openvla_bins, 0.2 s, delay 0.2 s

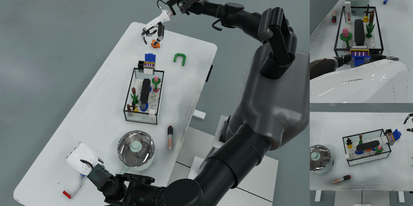R -22 -300 1098, -14 99 1, -99 -15 6, 34, tips -30 97 192, -31 164 205, -32 117 142, -51 122 141, -69 129 139. L -240 185 821, -10 9 99, -76 -65 -1, 46, tips 11 91 200, 12 166 210, 20 115 147, 38 118 146, 56 125 146. Camera 1002, 0 -51 -86

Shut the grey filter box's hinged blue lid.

128 134 135 142 130 130 83 128 128 128 128 128 128 128 128 128 128 128 128 128 128 128 128 128 128 128 128 128 120 128 128 128 128 128 128 128 128 128 128 128 128 128 128 128
